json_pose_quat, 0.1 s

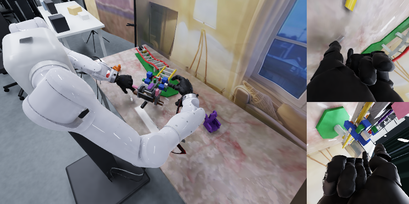R 496 -101 231, -40 91 -2, -91 -40 1, 25, tips -15 -133 179, -13 -170 182, -18 -134 104, -4 -136 98, 14 -135 95. L 336 134 58, -10 -26 -96, 94 -35 0, 29, tips 9 134 195, 9 174 183, 1 131 108, 14 131 99, 30 132 94. Camera 39 -550 773, 39 54 -75, 81 -59 0
{"right": {"position": [0.496, -0.101, 0.231], "rotation": [0.379, -0.595, 0.394, 0.590], "gripper": 0.025, "thumb": [-0.015, -0.133, 0.179], "index": [-0.013, -0.170, 0.182], "middle": [-0.018, -0.134, 0.104], "ring": [-0.004, -0.136, 0.098], "little": [0.014, -0.135, 0.095]}, "left": {"position": [0.336, 0.134, 0.058], "rotation": [0.080, 0.813, 0.565, -0.115], "gripper": 0.029, "thumb": [0.009, 0.134, 0.195], "index": [0.009, 0.174, 0.183], "middle": [0.001, 0.131, 0.108], "ring": [0.014, 0.131, 0.099], "little": [0.030, 0.132, 0.094]}}

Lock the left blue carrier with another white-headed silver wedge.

{"right": {"rotation": [0.379, -0.595, 0.394, 0.589], "gripper": 0.028, "index": [-0.012, -0.170, 0.182]}, "left": {"position": [0.336, 0.130, 0.052], "rotation": [0.073, 0.816, 0.563, -0.108], "gripper": 0.028, "thumb": [0.008, 0.134, 0.195], "index": [0.009, 0.175, 0.184]}}
